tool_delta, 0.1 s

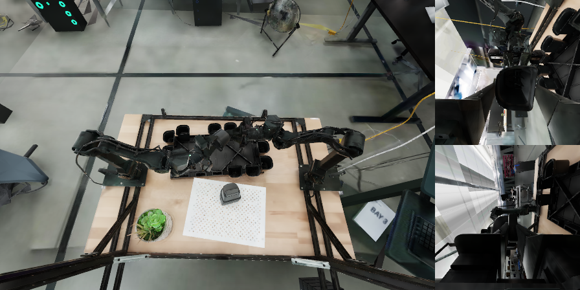R 46 680 379, -100 -4 -3, -3 99 -12, 11. L -8 659 329, 76 11 64, -3 99 -13, 61. Camera 941, 0 90 43, 100 0 0

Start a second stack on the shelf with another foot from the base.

R500501501500500500489 L500499500500500500488
